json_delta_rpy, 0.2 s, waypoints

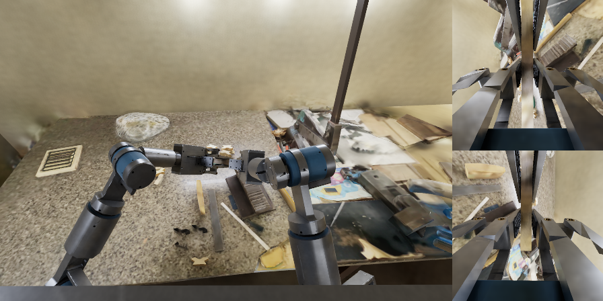R 528 -50 265, 69 11 -71, 72 -10 68, 18. L 543 -10 256, 48 -64 -60, -72 10 -68, 18. Base. Camera 50 -4 806, 71 0 -71, 0 -100 0

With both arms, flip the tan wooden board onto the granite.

{"right": {"position": {"x": -5.4, "y": -3.2, "z": 11.6}, "rotation": {"roll": 1.3, "pitch": 4.4, "yaw": -0.6}, "grip": 0.00}, "left": {"position": {"x": -5.6, "y": -3.2, "z": 11.3}, "rotation": {"roll": 1.1, "pitch": 4.4, "yaw": -0.7}, "grip": 0.00}, "base": {"forward": -0.1, "left": 0.1, "turn_left": 0.0}}
